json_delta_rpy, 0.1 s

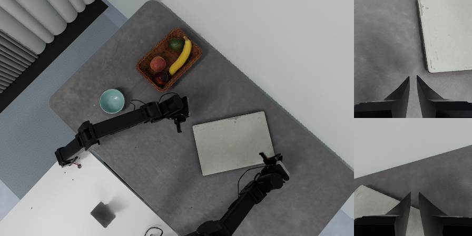R 666 -431 79, 90 -5 -43, -17 -96 -24, 11. L 524 12 88, 41 -46 -79, -65 -75 10, 9. Camera 382 -54 1199, 9 8 -99, 67 -75 0

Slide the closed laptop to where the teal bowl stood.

{"right": {"position": {"x": 12.8, "y": -4.1, "z": -2.6}, "rotation": {"roll": 0.1, "pitch": -0.2, "yaw": -0.3}, "grip": 0.02}, "left": {"position": {"x": 7.1, "y": -12.8, "z": -9.0}, "rotation": {"roll": -0.3, "pitch": -1.5, "yaw": -1.9}, "grip": 0.09}}
